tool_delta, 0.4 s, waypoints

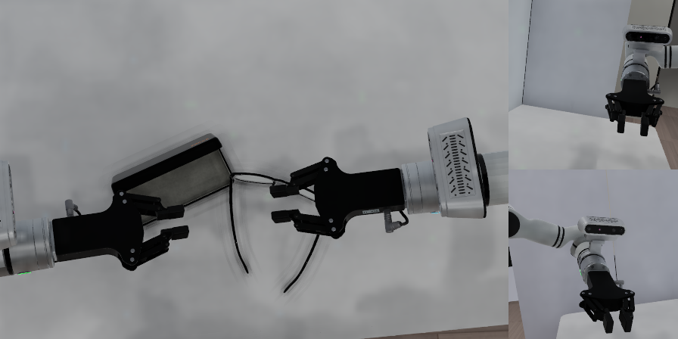R 32 714 158, -97 22 -7, -5 10 99, 24. L -91 728 139, 96 22 19, 23 -16 -96, 20. Camera 924, 0 96 27, 100 0 0

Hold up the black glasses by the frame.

R473515471476455507499 L468504466484465534498
